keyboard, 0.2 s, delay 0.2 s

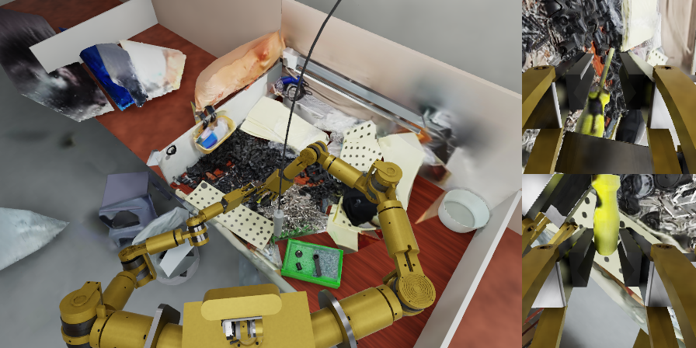R -30 1202 654, -50 87 -1, 86 49 -14, 21. L -31 1200 725, 65 40 64, 36 -91 21, 23. Camera 1346, -1 83 55, 100 2 0

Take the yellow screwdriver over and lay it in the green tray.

R> d30 r10 s7 q1 l2 x21 L> a21 r12 s11
